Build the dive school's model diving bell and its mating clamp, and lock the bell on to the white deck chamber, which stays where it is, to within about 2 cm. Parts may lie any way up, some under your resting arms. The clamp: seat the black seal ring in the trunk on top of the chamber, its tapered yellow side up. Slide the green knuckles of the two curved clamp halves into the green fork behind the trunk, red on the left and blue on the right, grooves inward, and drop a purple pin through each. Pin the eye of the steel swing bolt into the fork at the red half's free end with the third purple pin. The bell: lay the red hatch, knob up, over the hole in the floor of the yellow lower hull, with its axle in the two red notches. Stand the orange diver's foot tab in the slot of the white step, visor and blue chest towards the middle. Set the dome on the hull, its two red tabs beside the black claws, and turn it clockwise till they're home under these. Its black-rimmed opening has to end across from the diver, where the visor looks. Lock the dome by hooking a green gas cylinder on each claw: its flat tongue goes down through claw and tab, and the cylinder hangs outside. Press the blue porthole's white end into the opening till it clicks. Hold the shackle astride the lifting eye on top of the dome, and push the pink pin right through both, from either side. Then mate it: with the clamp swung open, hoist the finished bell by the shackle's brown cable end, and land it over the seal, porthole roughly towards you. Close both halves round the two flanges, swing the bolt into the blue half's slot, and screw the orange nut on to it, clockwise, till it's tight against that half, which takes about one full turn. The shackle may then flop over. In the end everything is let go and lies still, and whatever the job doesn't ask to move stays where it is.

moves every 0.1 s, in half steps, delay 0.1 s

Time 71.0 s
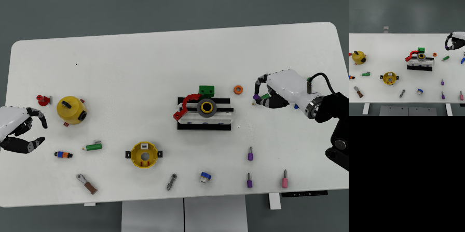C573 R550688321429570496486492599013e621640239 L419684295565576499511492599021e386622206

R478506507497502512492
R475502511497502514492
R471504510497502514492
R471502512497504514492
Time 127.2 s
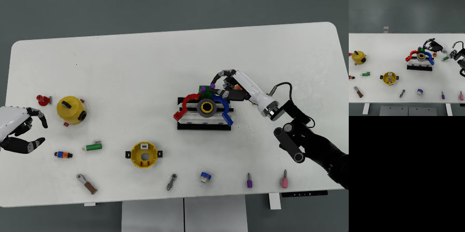C573 R525703334400501502502499600013e601658256 L419684295565576499511491599023e386622206

R500510498
R500510498
R498508498
R498504498
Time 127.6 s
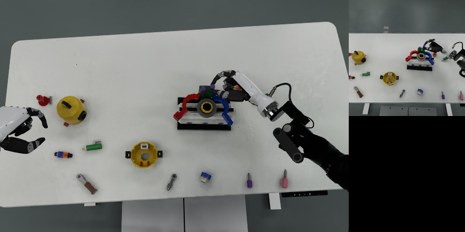C573 R525704334400501502502499600013e601658256 L419684295565576499511491599023e386622206

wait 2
R500504498
R500508498
R500510498
R498510498
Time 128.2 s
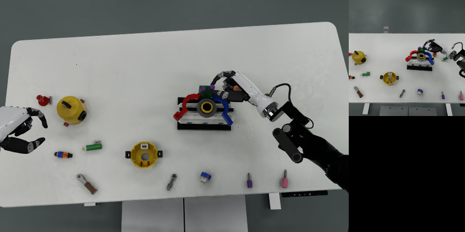C573 R525705334400501502502499600013e600659256 L419684295565576499511491599023e386622206

R498508498
R500508498
R500510498
R500510498
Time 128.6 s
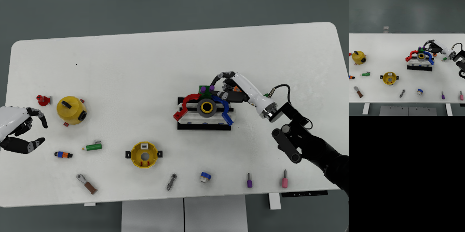C573 R525706334400501502502499600013e600660256 L419684295565576499511491599023e386622206

R500508498
R500506498
hold
hold
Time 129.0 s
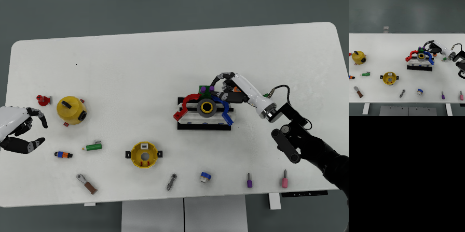C573 R525707334400501502502499600013e599660256 L419684295565576499511491599023e386622206

hold
R500502500500500500521
R500502500500500500521
R500502500500500500513
R500496502500500500505
R500496502
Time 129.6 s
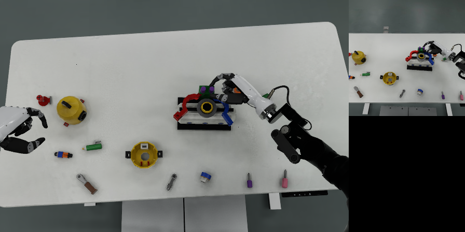C573 R525708333400501501501499600023e599660256 L419684295565576499511491599023e386622206

R500496502
R502498502
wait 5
R512498501
R524498499
R530500500
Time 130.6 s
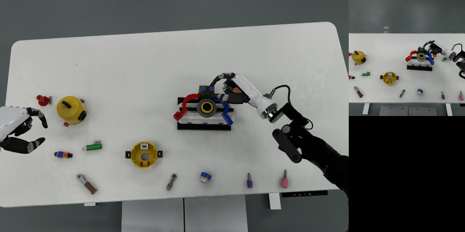C573 R527707334400501501501499600024e600660255 L419684295565576499511491599023e386622206

R532502500
R522504499
R510494493502498498500
R499482484502492496500
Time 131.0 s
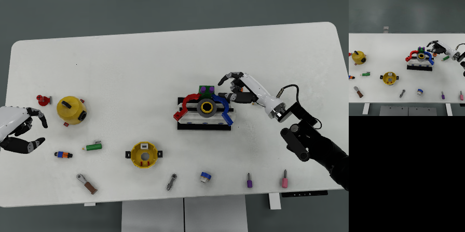C573 R531707334400501501501499600024e602659254 L419684295565576499511491599023e386622206

R499476482504490494500
R499474484504492494500e521488487
R499476484502492494500e521490487
R501484480500492494500
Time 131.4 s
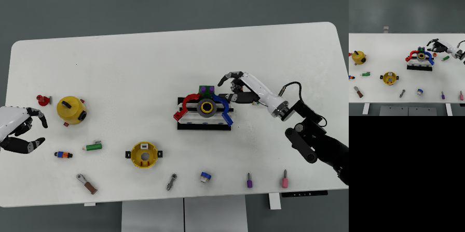C573 R530701330400505494494496600024e605655253 L419684295565576499511491599023e386622206

R503486486502494496500
R497482488502494496500
R491482481502492494500
R487480481504490494500
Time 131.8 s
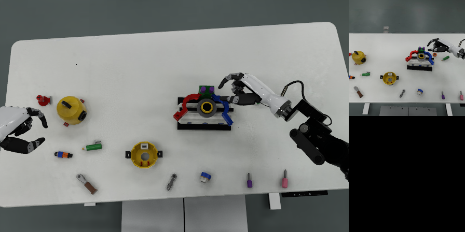C573 R530698327401508490490495599024e608653252 L419684295565576499511491599023e386622206

R489480481504490494500
R489480481504490492500
R489478481504490492500
R491480483502490494500
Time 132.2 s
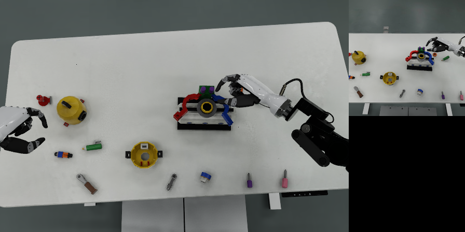C573 R527694323402514483482492598024e609649252 L419684295565576499511491599024e386622206

R489486481502490494500
R487490477504488492500
R485492475506486492500
R485490475506488492500
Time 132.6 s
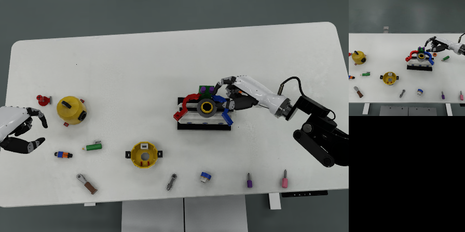C573 R525691319405519476474490596024e610645252 L419684295565576499511491599024e386622206

R483490475504488492500
R491494483502492494500
R491496483502490494500
R487500477504488492500
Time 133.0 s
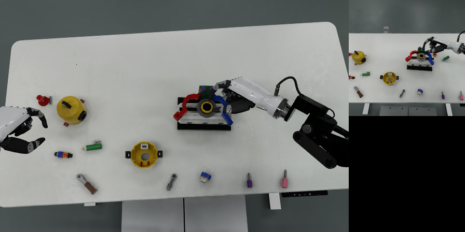C573 R523690315408524470467490594024e611643252 L419684295565576499511491599024e386622206

R483498475506486492500e500500500
R483498475504486492500e500500500
R486504473502488492500
R484502473504488492500
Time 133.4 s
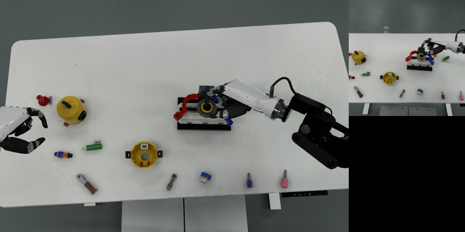C573 R520690310412530462457488590024e610642253 L419684295565576499511491599024e386622206

R483500475504488492500
R486500473504486492500
R484500473504486492500
R483498475504486492500
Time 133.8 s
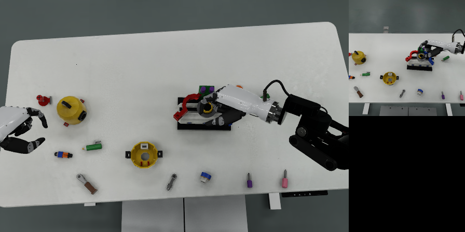C573 R517690305418537456449488585024e610640253 L419684295565576499511491599024e386622206

R483500475504486492500
R484500473504486492500
R482500471504486492500
R482500473504486492500
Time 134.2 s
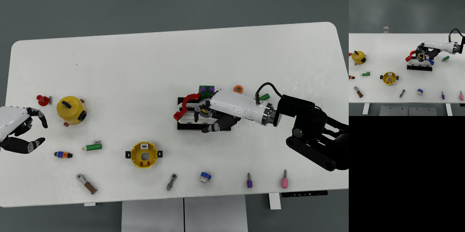C573 R514690300425543450441488580024e609639255 L419684295565576499511491599024e386622206

R483500475504486492500
R483502475504486492500
R482502473506486492500
R482504471506486492500
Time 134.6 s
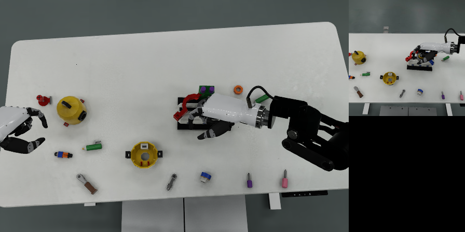C573 R511690296431548446434489574024e608637256 L419684295565576499511491599024e386622206

R482504471504486492500
R484504473504488492500
R485510477504488492500
R487518479502488492500
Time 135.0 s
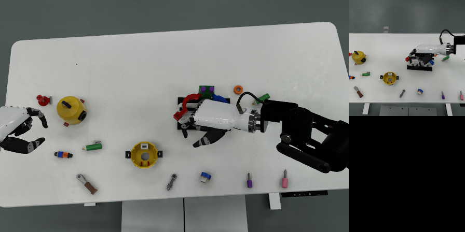C573 R508691291439553442427490568024e606636258 L419684295565576499511491599024e386622206

R485520479502488494500
R485520477504490494500
R487520477504490494500
R485520477502488494500
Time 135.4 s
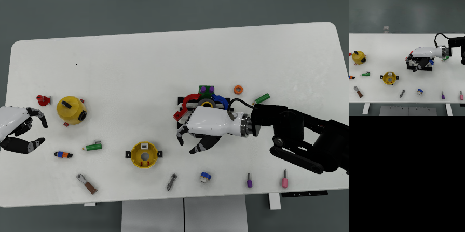C573 R506695287446558439422492561024e603636260 L419684295565576499511491599024e386622206

R489514483502492496500
R491518487502494498500
R493526490502494498500
R493530488500494496500
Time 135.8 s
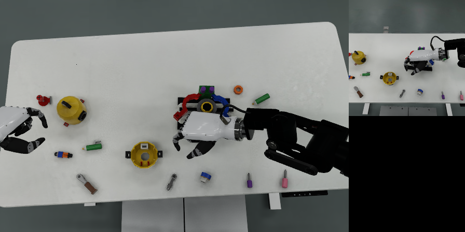C573 R504699285451561438418493557024e601637261 L419684295565576499511491599024e386622206

R493530488
R493530490500496498500
R495532488500494498500
R493530488500494498500
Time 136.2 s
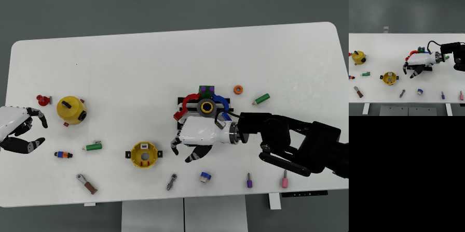C573 R503705283454562437417494555024e599640262 L419684295565576499511491599024e386622206

R493528488500496498500
R493528488502496498500
R495530488502496496500
R495532488500496496500
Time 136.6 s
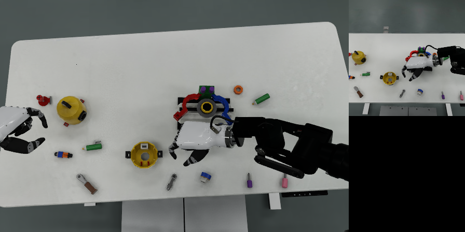C573 R502710281457564436415495552024e597642263 L419684295565576499511491599024e386622206

R493530490500494498500
R493530490
R493530488500496498500
R495530486500494498500
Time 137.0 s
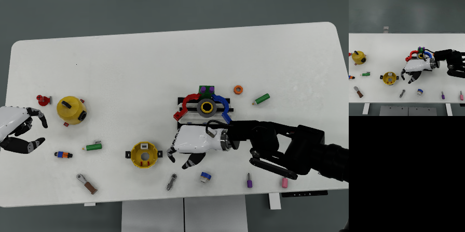C573 R502716280460565436413496550024e595645264 L419684295565576499511491599024e386622206

R493526490500496498500
R494518492
R494516492500496498500
R496518492
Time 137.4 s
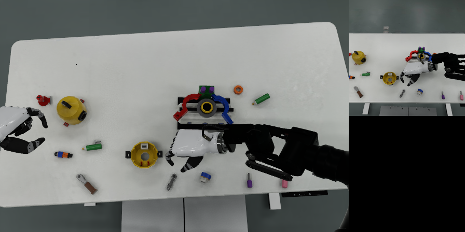C573 R501720279462566435413497548024e593647265 L419684295565576499511491599024e386622206

R495518490e496518498
R497518490500498500500
R499518490500498498500
R496516492
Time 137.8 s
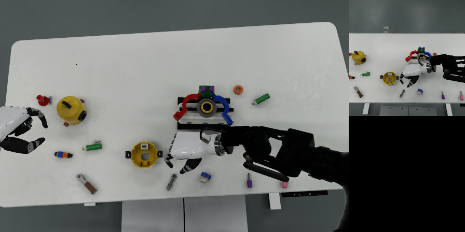C573 R500723278464567435412498547024e592649264 L419684295565576499511491599024e386622206

R496512494
R496512492500498500500
R498512494
R498510494500498498500
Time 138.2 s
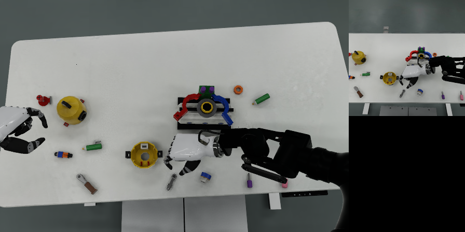C573 R500725277464567435411498546024e591650265 L419684295565576499511491599024e386622206

R498510494
R496508494
R498508494500498500500
R498510494
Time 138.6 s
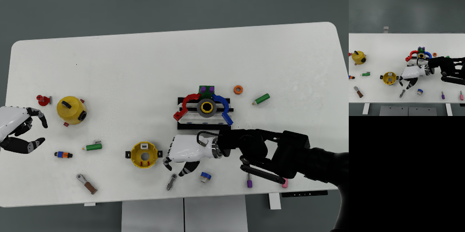C573 R499726277465568435411498546024e590651265 L419684295565576499511491599024e386622206

R498510494
R498508494500498500500
R498508494
R496508494
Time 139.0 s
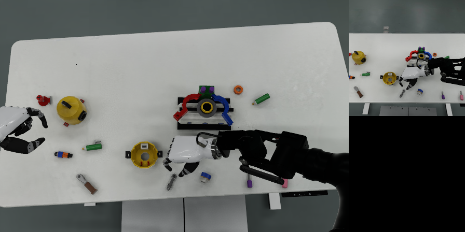C573 R499728276466568435411498545024e590652265 L419684295565576499511491599024e386622206

R496510494500498498500
R498510494
R498506494
R500504496
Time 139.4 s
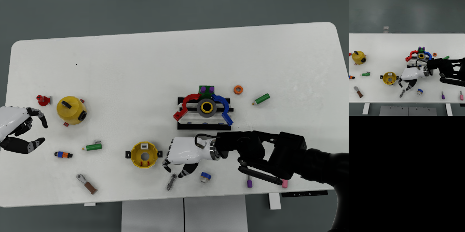C573 R499729276467569435410499545024e589652265 L419684295565576499511491599024e386622206

R500502496
R500502496
R500502496
R500502496
R500502496
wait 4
R496506496
R494512492
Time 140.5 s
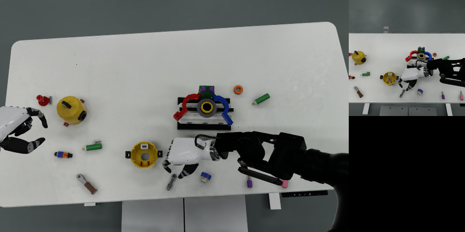C573 R499729275467569435410499544024e589653265 L419684295565576499511491599024e386622206

R494514492500498500500
R496512492
R496512494
R498510496
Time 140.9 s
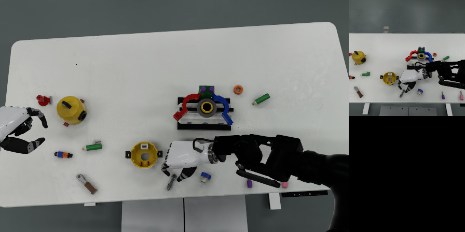C573 R498732273468568435410499543024e588654265 L419684295565576499511491599024e386622206

R498508498
R498508498
R496508496
R498508496
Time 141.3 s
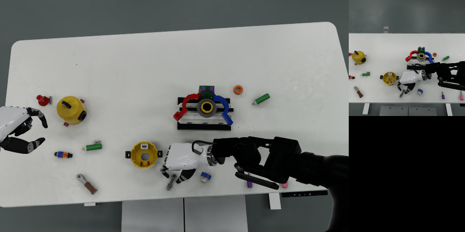C573 R497734272468568435410499543024e587655264 L419684295565576499511491599024e386622206

R498506496
R498506498
R498506498
R498508498
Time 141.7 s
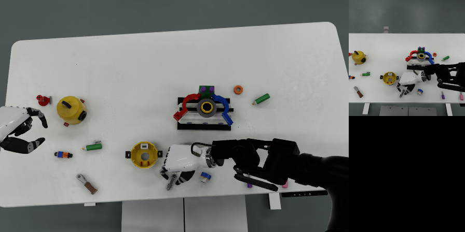C573 R497735271468568434410499543024e587656264 L419684295565576499511491599024e386622206

R498506498
R498504500
R498504500500500498500
R498506498
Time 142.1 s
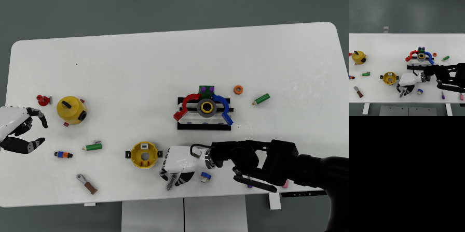C573 R496735270468568434410499543024e586657264 L419684295565576499511491599024e386622206

R500506498
R500506498
R498506498
R498504498
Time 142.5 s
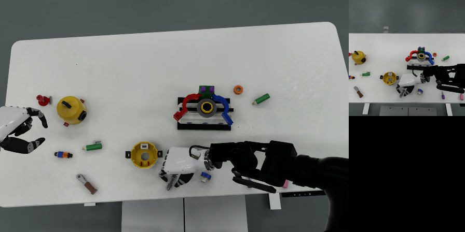C573 R496736270469569434410499543024e586657264 L419684295565576499511491599024e386622206

hold
hold
hold
hold
R500500502500500500473
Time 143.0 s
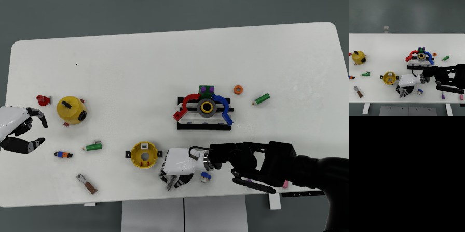C573 R496737269468569434410499543025e586658264 L419684295565576499511491599024e386622206

R500500502500500500473
R500500502500500500494
hold
hold
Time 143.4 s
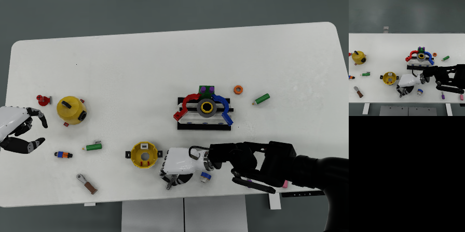C573 R496737269468569434410499543008e586657264 L419684295565576499511491599024e386622206

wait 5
R500488500
R500476500
R502478502
R502478502
R502474502
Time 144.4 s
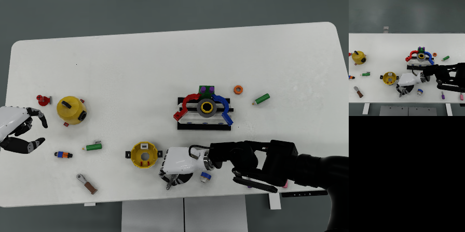C573 R496733269468568434410499543008e587655265 L419684295565576499511491599024e386622206

R502468502
R502474502
R502486502
R502496502
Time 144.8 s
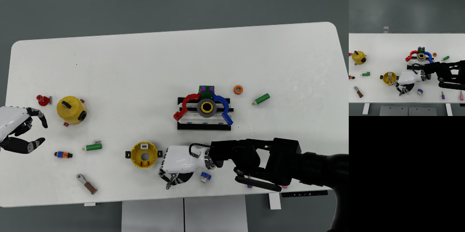C573 R496728269468568434410499543008e588652265 L419684295565576499511491599024e386622206

hold
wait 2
R500488504
R500478508
R499472512502502500497
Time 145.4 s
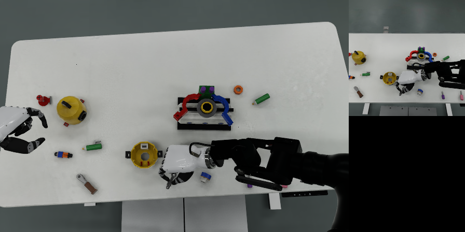C573 R496726270468568434410499543008e589651265 L419684295565576499511491599024e386622206

R501472512
R501472512
R499472512502502498497
R499472510
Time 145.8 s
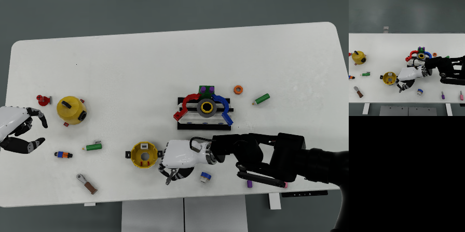C573 R496721272468569435410499544008e590648266 L419684295565576499511491599024e386622206

R499474510
R499476514
R497478518502502500497
R499478522
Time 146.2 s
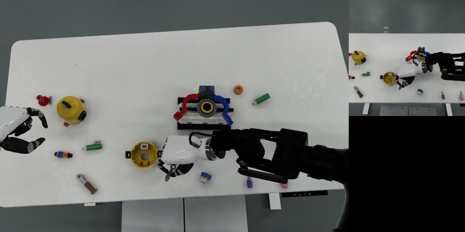C573 R495715275467570436411499545008e590645266 L419684295565576499511491599024e386622206

R499480522502504498497
R499478522
R499478522504502498497
R499478524504504498497
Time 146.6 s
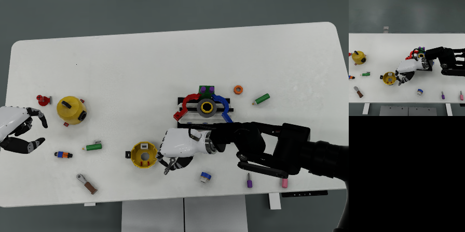C573 R495711279467571438412500547008e590642267 L419684295565576499511491599024e386622206

R499482520
R499492522
R496498526502504500497
R494498528504504498497
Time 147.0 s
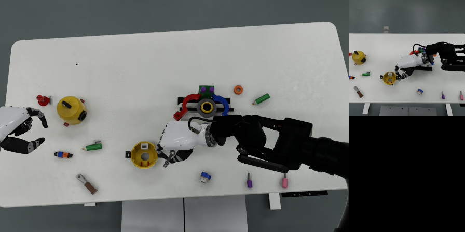C573 R495709284466572440413500549008e589640267 L419684295565576499511491599024e386622206

R494498528504504498497
R494496530
R496498528502504498497
R494498530
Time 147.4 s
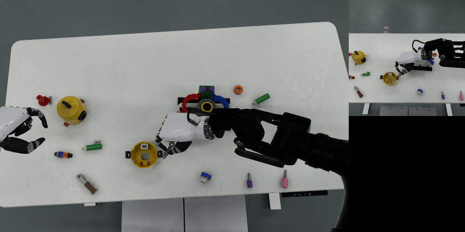C573 R494708289465573442414499551008e587640268 L419684295565576499511491599024e386622206

R494498526502504500497
R494502526502504500497
R496506526502504498497
R495506524
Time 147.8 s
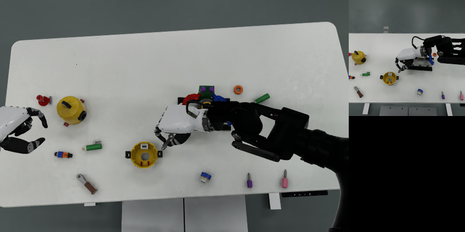C573 R493708295463575444416499554008e585640269 L419684295565576499511491599024e386622206

R495506522502502498497
R497508520
R499508518502502498497
R497506516
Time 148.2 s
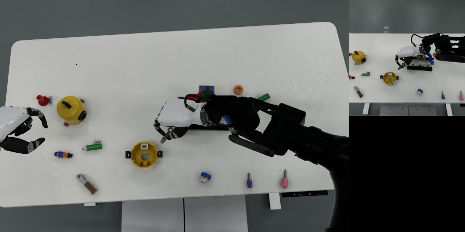C573 R493710300463576446417499556008e582641270 L419684295565576499511491599024e386622206

R497504514502502500497
R497504512
R497504512502502500497
R497506510
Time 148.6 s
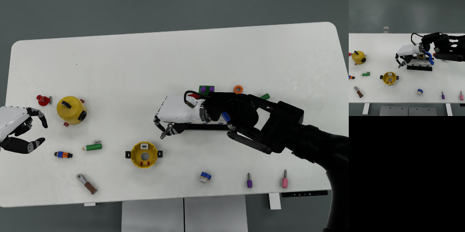C573 R492710302462576447418499557008e581641270 L419684295565576499511491599024e386622206

R498504506
R500506504
R502508504
R504510504
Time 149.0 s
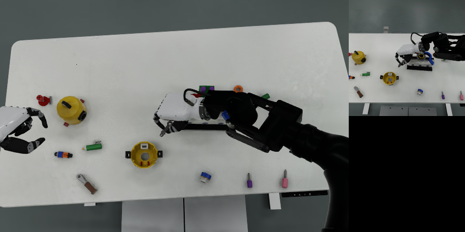C573 R492711304462576448418499557008e580642270 L419684295565576499511491599024e386622206

R502508502
R502508502500502500497
R502508502
R502508502
